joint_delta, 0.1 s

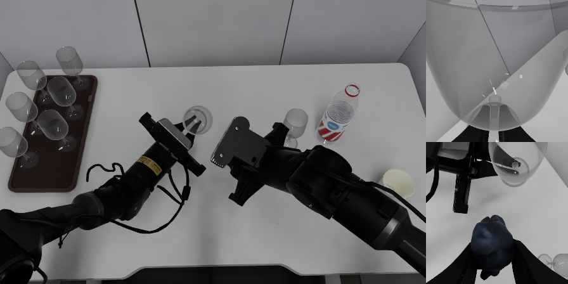R joints 47 81 -71 -9 47 -10, 274 -41 285, 50 38 -78, 80 -54 25, 28. L joints -35 98 -41 -1 -44 27, 388 45 213, 82 -55 -17, -57 -71 -42, 7. Camera -4 1 866, 47 0 -88, 0 -100 0

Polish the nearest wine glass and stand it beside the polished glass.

R497530465497465504472 L495512510509508511493
